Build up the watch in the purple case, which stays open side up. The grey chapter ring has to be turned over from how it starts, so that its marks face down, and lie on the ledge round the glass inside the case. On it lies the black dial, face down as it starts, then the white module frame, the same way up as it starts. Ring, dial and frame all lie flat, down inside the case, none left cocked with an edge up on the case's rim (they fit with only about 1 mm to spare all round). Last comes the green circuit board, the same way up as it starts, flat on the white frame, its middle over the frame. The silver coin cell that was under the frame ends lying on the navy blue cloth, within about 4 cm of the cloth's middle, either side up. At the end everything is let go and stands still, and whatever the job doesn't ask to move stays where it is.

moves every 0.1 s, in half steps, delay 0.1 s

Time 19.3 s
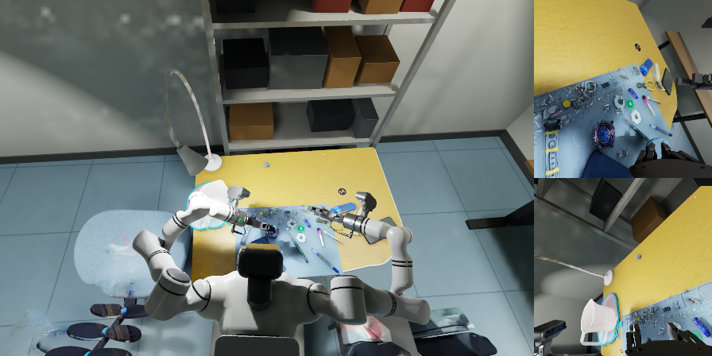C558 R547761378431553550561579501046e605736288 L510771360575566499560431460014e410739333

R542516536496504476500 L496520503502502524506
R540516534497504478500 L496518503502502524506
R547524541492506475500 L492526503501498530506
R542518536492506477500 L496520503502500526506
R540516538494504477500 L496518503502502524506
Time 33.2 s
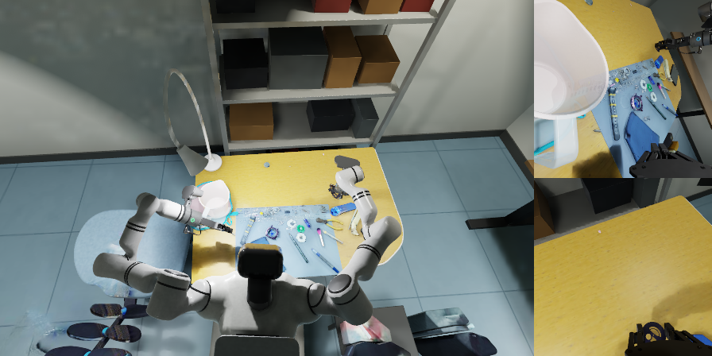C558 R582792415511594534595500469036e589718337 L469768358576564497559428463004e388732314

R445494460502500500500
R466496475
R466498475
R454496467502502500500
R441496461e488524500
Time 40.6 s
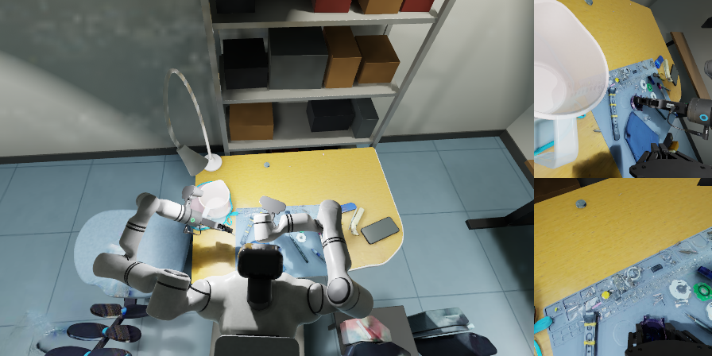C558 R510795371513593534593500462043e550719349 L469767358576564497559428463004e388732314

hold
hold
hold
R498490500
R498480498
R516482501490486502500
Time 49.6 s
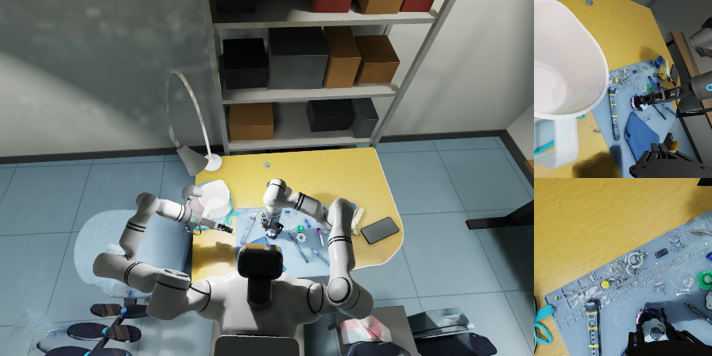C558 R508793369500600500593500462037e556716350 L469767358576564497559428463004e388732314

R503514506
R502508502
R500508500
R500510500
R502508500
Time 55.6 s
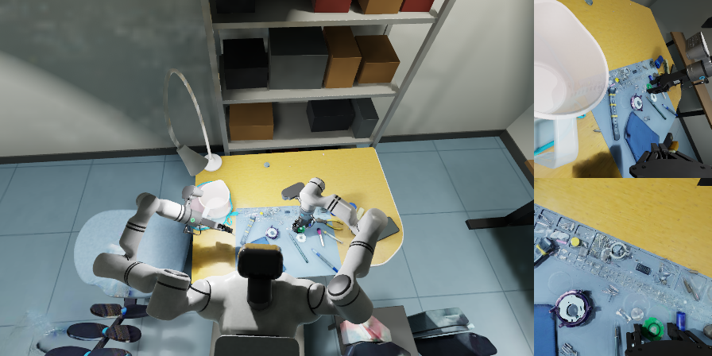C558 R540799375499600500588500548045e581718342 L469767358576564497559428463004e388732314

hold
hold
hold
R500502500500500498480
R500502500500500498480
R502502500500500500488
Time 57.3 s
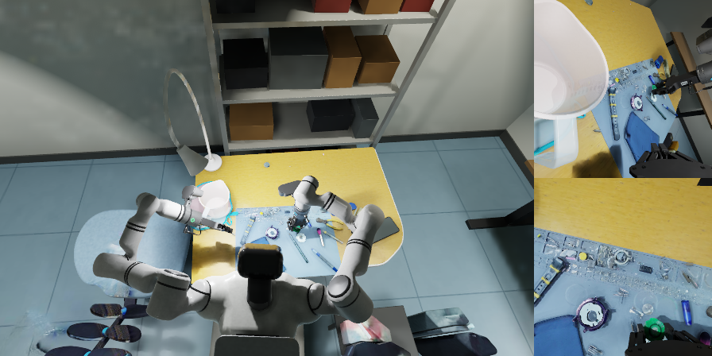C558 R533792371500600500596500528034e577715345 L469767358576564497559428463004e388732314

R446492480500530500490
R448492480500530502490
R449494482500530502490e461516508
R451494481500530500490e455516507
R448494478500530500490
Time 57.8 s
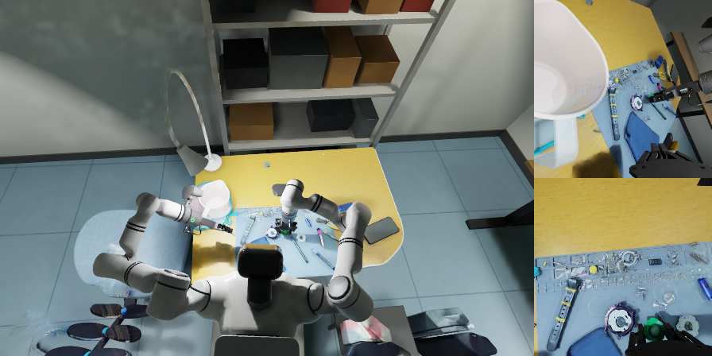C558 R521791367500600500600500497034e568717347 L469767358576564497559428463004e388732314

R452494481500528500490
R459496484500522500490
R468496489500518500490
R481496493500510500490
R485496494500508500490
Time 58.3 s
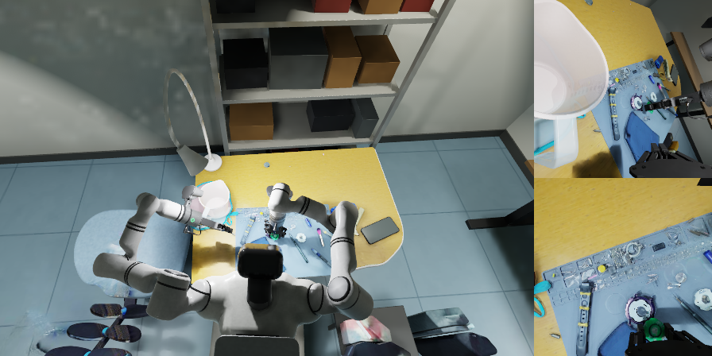C558 R511790363500600500597500475034e559719349 L469767358576564497559428463004e388732314

R483496495500510500490
R483498495502510500490
R485498496502508500490
R485496494500506500490
R487496496500508500490
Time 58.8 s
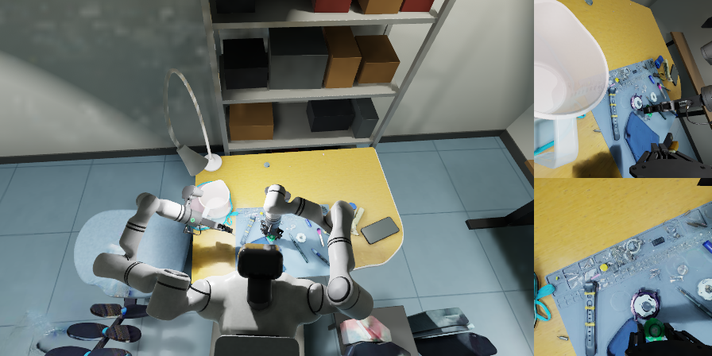C558 R507790361500600500594500466034e556719349 L469767358576564497559428463004e388732314

R487498496500508500490
R491498497
R494498499
hold
hold
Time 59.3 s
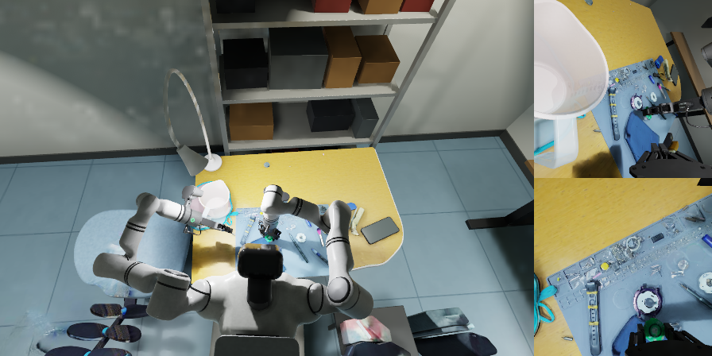C558 R505790361500600500593500463034e554719349 L469767358576564497559428463004e388732314

hold
R505504517
R511510531
R513512532
R512512524
R509508521
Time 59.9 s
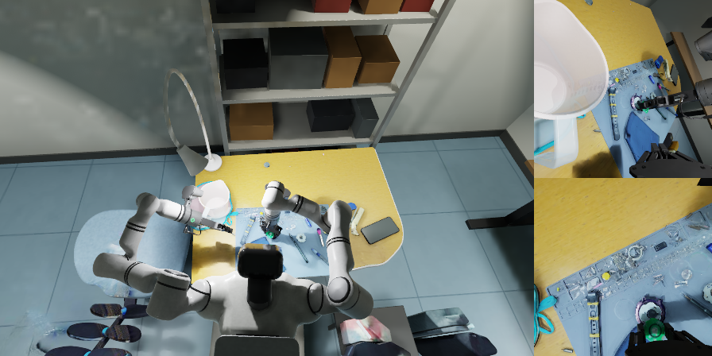C558 R507791366500600500593500463034e555719349 L469767358576564497559428463004e388732314

R506504513
R505508507
R505512507
R505512507
R503512506
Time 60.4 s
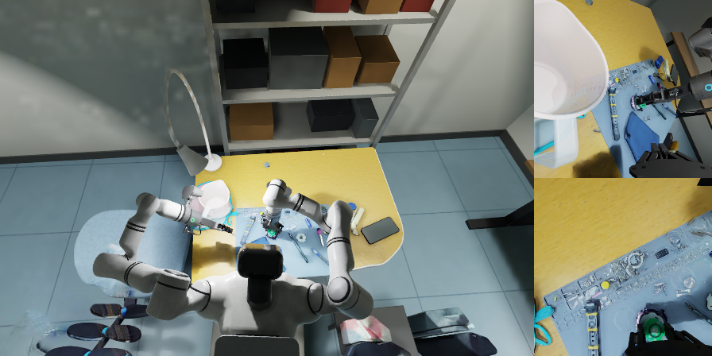C558 R508793369500600500593500462034e555719349 L469767358576564497559428463004e388732314

R502508502
R502508500
R500510500
R500508498
hold
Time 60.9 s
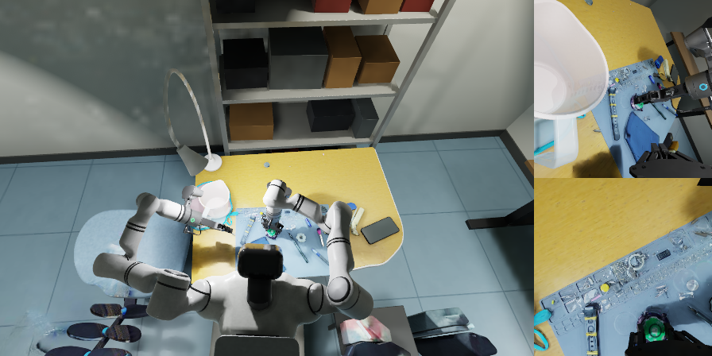C558 R508795369500600500593500462034e555720349 L469767358576564497559428463004e388732314

hold
hold
R502502500
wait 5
R500498500500500500514
R500498500500500500510
R500498500500500500506
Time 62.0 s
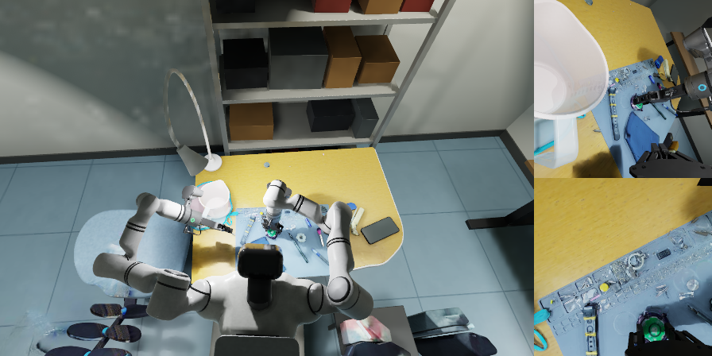C558 R508796369500600500593500462040e556720349 L469767358576564497559428463004e388732314

hold
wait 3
R500488500
R500474500
R530480509500502500483
R557490517500500500483
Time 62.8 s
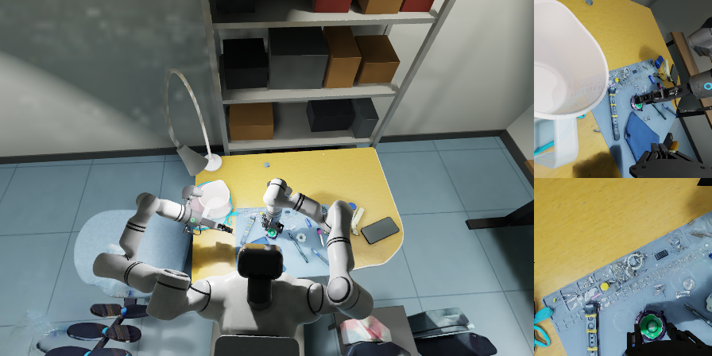C558 R509793369500600500593500463040e557719349 L469767358576564497559428463004e388732314

R572496519500502500490
R549498513
R540498510
R536498509
R536498509
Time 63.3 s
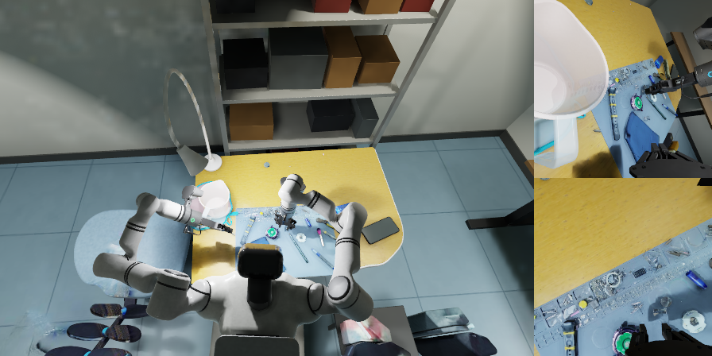C558 R522791373500600500593500463027e567718348 L469767358576564497559428463004e388732314

R527500506
R523500504
R519500503
R515500504
R513500504
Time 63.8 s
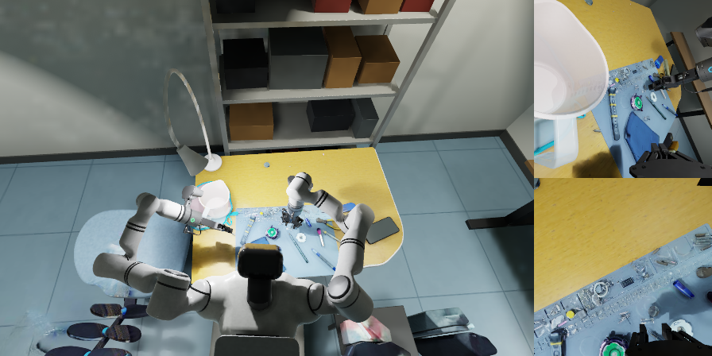C558 R528791374500600500593500462027e571718346 L469767358576564497559428463004e388732314

R513500504
R513500504
R511500502
R506500501
hold
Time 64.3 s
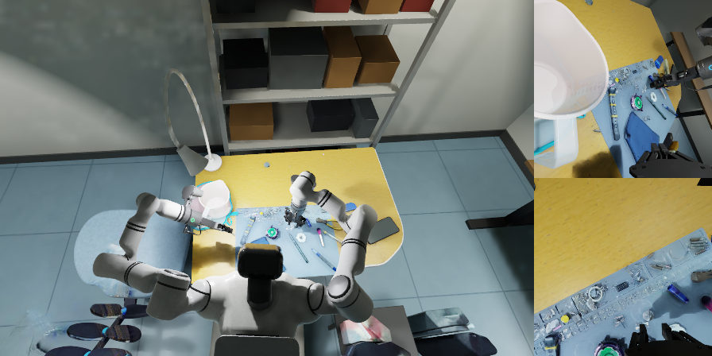C558 R531791375500600500593500462027e573718346 L469767358576564497559428463004e388732314

hold
hold
R501516506
R502528510
R503530508
R503524506
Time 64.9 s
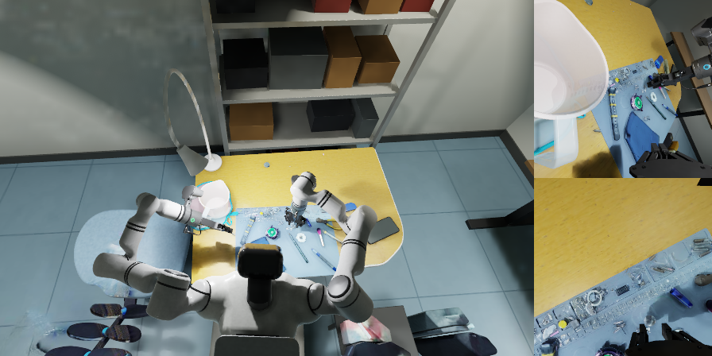C558 R532794377499600500593501462027e573719345 L469767358576564497559428463004e388732314

R503518504
R502516502
R500516500
R502516498
R502516498
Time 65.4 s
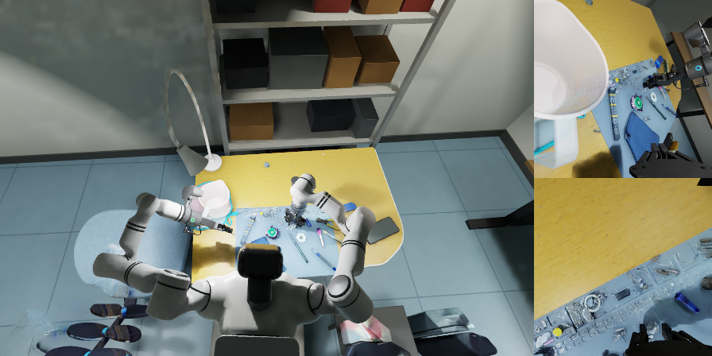C558 R532798377499600500593501462027e573721345 L469767358576564497559428463004e388732314

R502514500
R500512500
R500508498
R500504498
hold
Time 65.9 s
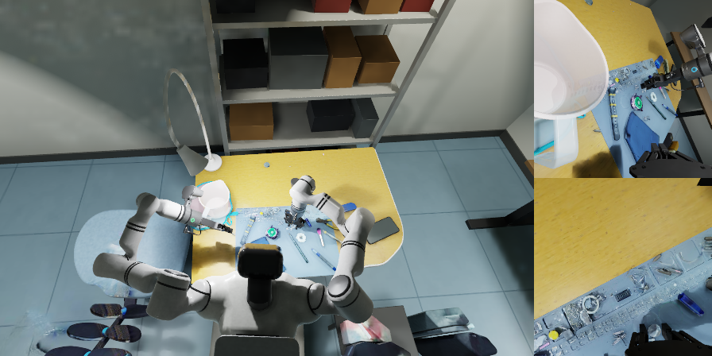C558 R532800377499600500593501462027e573722345 L469767358576564497559428463004e388732314

hold
R502504500500500498484
R502504500500500498484
R502502498500500500491
R502502498500500500494
R502502500500500500494
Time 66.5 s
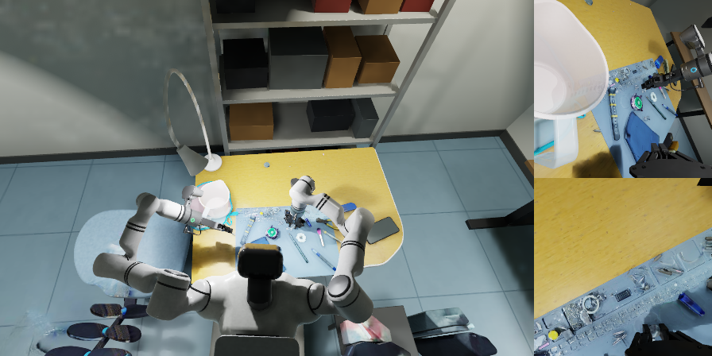C558 R532801377500600500593501463018e572722345 L469767358576564497559428463004e388732314

R502502500500502500494
R502502500500502498504
R502470500
R502436500
R481450481
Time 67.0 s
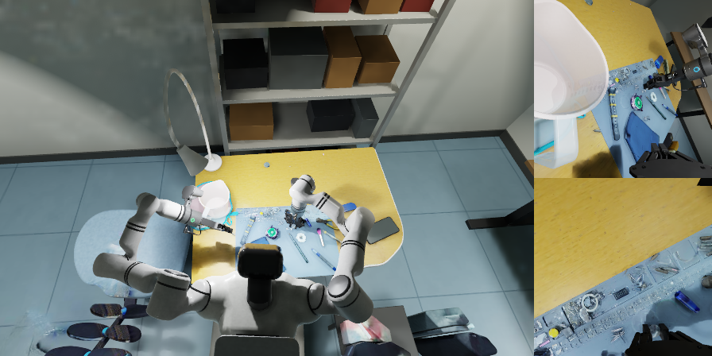C558 R532797377500600500592500462018e572721345 L469767358576564497559428463004e388732314

R463484457
R457500448
R457500448
R455500446
R458500450500496500500
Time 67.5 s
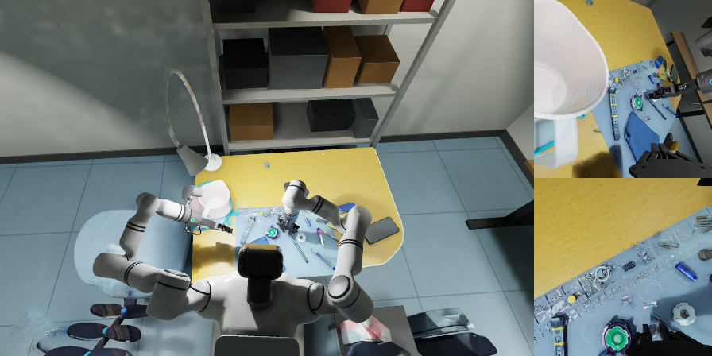C558 R523792366500600501592500461018e569721346 L469767358576564497559428463004e388732314

R458500450
R455498446
R458498450
R458500450
R457500448
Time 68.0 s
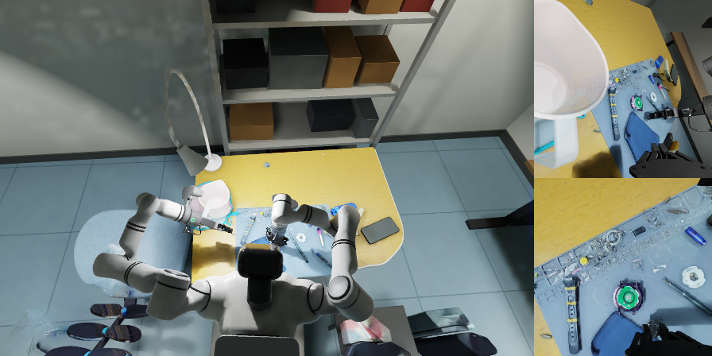C558 R512792353500600501592500461018e561723347 L469767358576564497559428463004e388732314

R460500452
R477500471
R483510480
R485518482e490498502
R483518480e490496502
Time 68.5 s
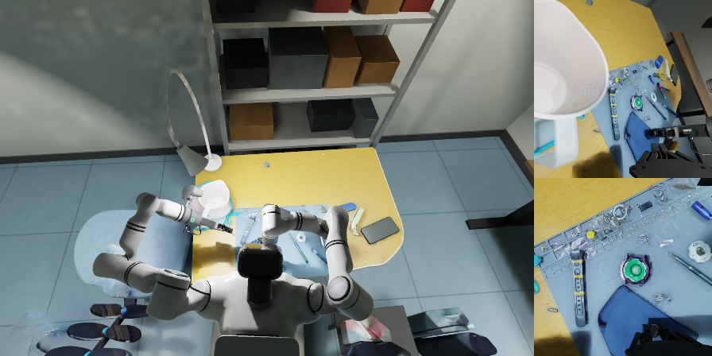C558 R504793344500600500592500462018e554725347 L469767358576564497559428463004e388732314

R486512486
R488510488
R490510489
R493508491
R495504495
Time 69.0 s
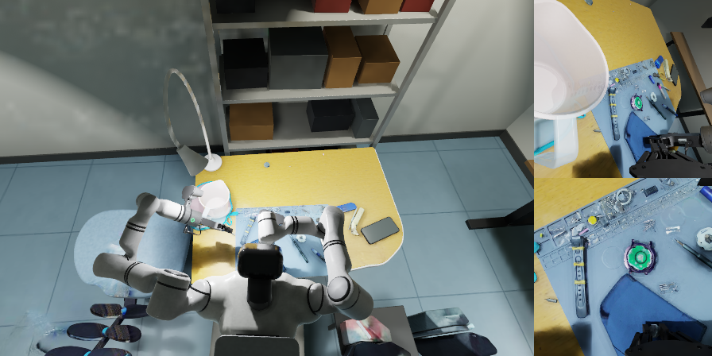C558 R502796341500600500593500462018e552726347 L469767358576564497559428463004e388732314

R498508498
R498512500
R500514500
R500508500e506496501
Re505492503
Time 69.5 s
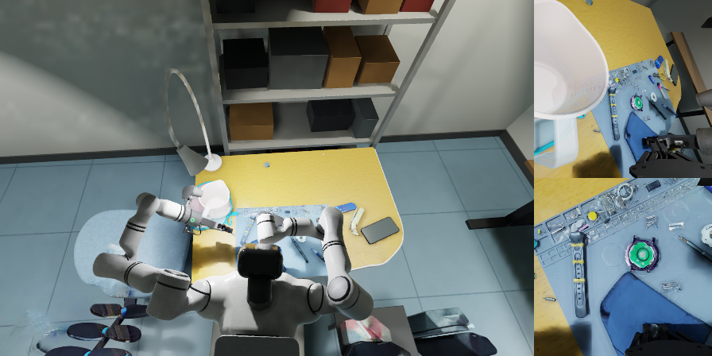C558 R501799340500600500593500463018e551727346 L469767358576564497559428463004e388732314

hold
hold
hold
hold
R502500502500498500514
R500500500500498500510
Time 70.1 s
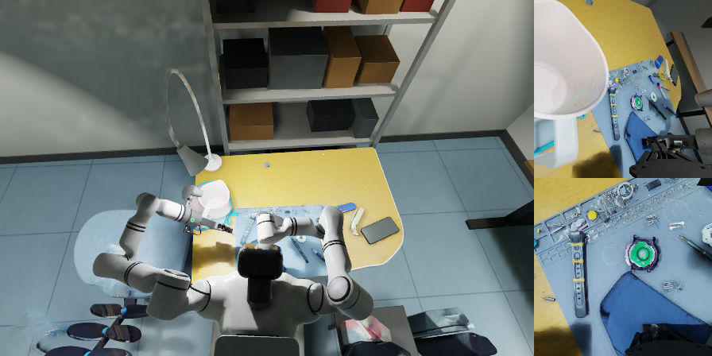C558 R501799340500600500593500463020e551726347 L469767358576564497559428463004e388732314

R500500500500500500506
hold
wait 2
R500476500
R500452500
R528454508
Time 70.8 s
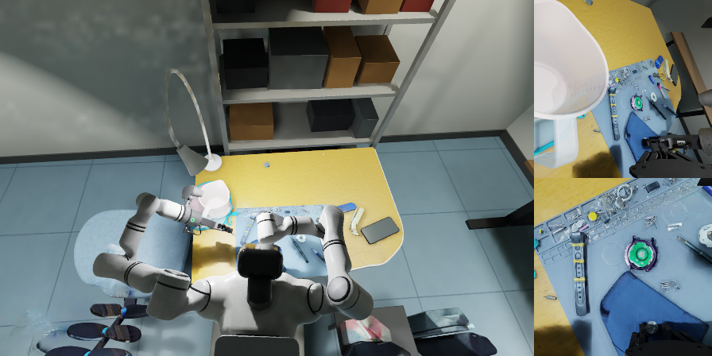C558 R501796340500600500593500463028e552725347 L469767358576564497559428463004e388732314

R550470510
R557478513
R532488507
R525490506
R527488504e533480501
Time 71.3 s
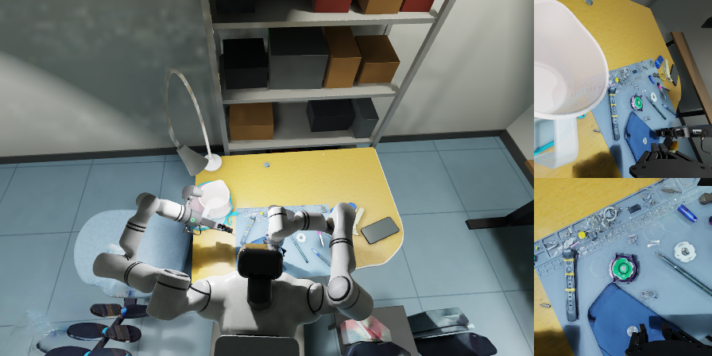C558 R510789342500600500593500463028e559721348 L469767358576564497559428463004e388732314

R530490508e533478501
R523492506
R517494503
R513494504
R513494504
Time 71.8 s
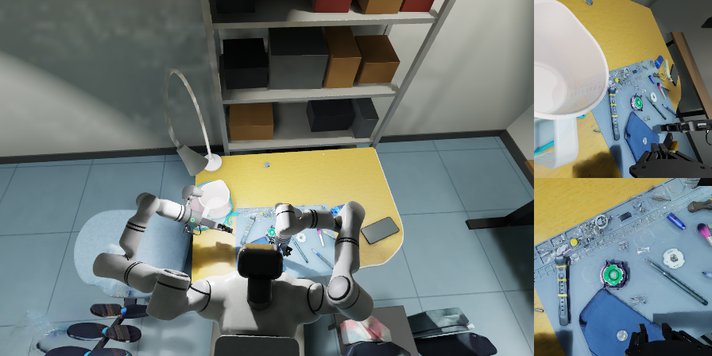C558 R516787343500600500593500463028e565718348 L469767358576564497559428463004e388732314

R515494504
R514494502e518484499
R511494502e516482499
R507496503
hold
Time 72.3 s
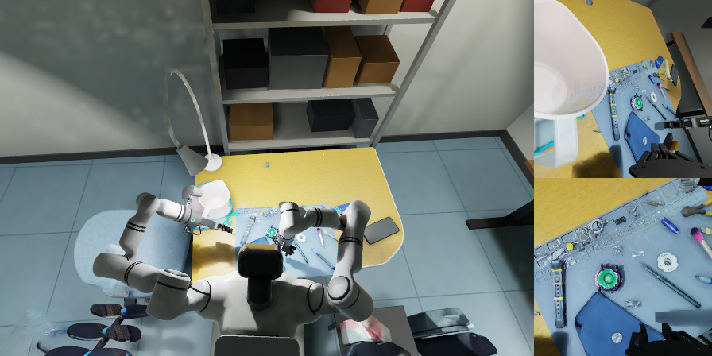C558 R518786344500600500593500463028e569715348 L469767358576564497559428463004e388732314

hold
hold
hold
hold
hold
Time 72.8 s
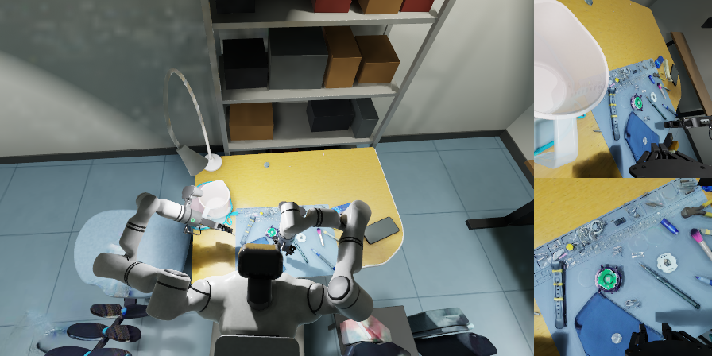C558 R519785344500600501593500463028e569715348 L469767358576564497559428463004e388732314

hold
hold
hold
hold
hold
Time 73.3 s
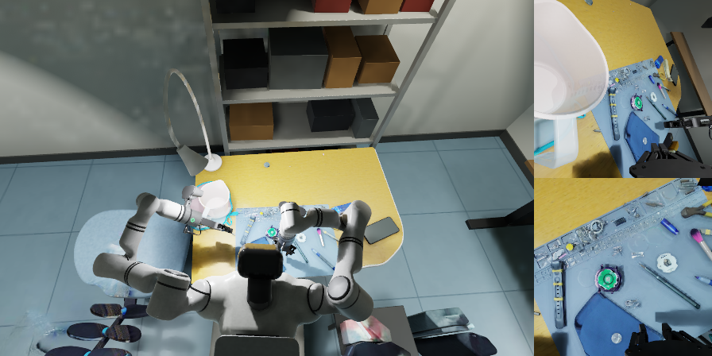C558 R519785344500600501593500463028e569715348 L469767358576564497559428463004e388732314

hold
hold
hold
hold
hold
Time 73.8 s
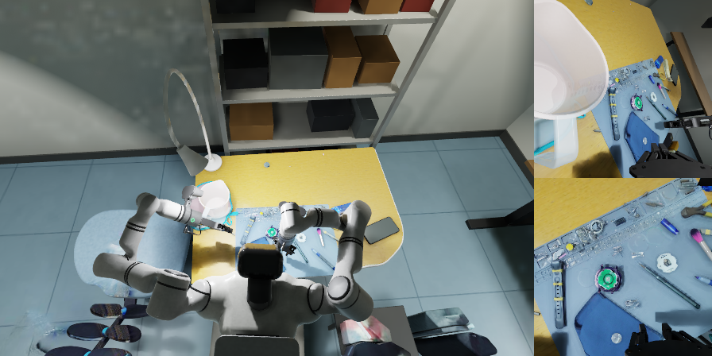C558 R519785344500600501593500463028e569715348 L469767358576564497559428463004e388732314

done
